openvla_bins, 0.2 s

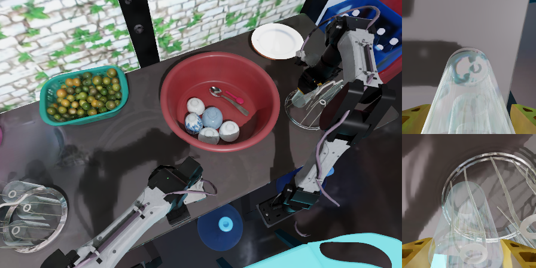R 392 -168 786, 0 42 91, 86 -47 22, 55. L -84 225 702, -5 44 89, 42 82 -38, 67. Camera 808, 0 -41 -91

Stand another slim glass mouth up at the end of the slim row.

128 129 128 127 128 128 124 129 126 126 128 129 128 186
